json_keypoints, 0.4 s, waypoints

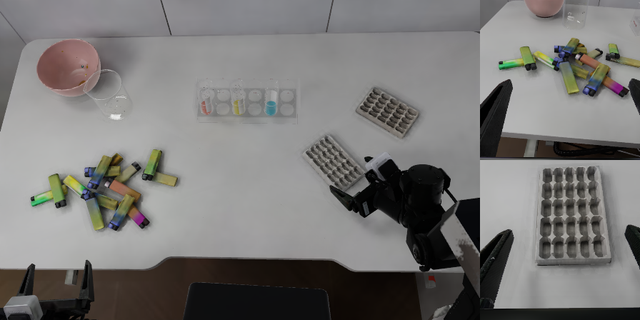R 332 -204 45, 67 55 -50, 64 -77 1, 94. L 116 340 122, 99 7 -8, 8 -100 6, 95. Camera 8 -15 868, 40 5 -92, 3 -100 -4
{"right": {"points": [251.4, -269.9, 104.7, 295.4, -160.0, 44.3, 368.1, -248.2, 45.0]}, "left": {"points": [-2.9, 331.1, 131.7, 120.7, 282.3, 125.5, 112.1, 396.8, 119.1]}}

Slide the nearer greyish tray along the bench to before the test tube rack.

{"right": {"points": [248.3, -275.6, 87.0, 292.4, -166.2, 25.8, 364.4, -255.0, 25.6]}}
